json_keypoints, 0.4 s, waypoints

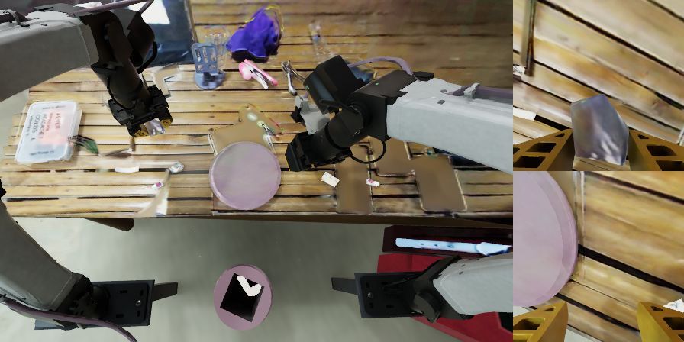R 270 -112 543, 7 27 -96, 30 -92 -24, 44. L 360 220 548, -1 0 -100, 45 -89 0, 33. Camera 49 1 1037, 37 -2 -93, -3 -100 1
{"right": {"points": [261.1, -144.8, 657.7, 260.6, -82.6, 550.2, 279.6, -141.7, 535.0]}, "left": {"points": [360.8, 220.5, 667.9, 371.8, 196.5, 547.9, 347.8, 244.1, 548.0]}}

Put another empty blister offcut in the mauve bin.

{"right": {"points": [367.9, -171.3, 655.8, 372.8, -134.1, 537.5, 366.5, -197.2, 534.4]}, "left": {"points": [360.9, 220.5, 667.2, 371.3, 197.3, 547.1, 348.0, 243.4, 547.3]}}
